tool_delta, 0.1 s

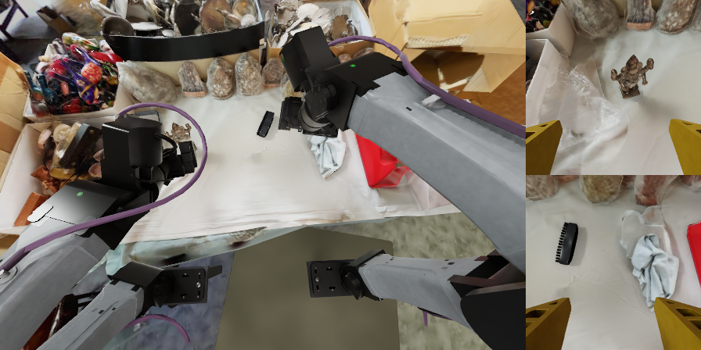R 110 394 296, 9 87 49, 99 -2 -15, 71. L -224 415 225, -23 66 72, 97 10 23, 93. Camera 568, 2 93 38, 100 -2 0

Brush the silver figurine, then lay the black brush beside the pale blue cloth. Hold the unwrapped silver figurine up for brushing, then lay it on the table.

R502478520496505507499 L510503510508518489500
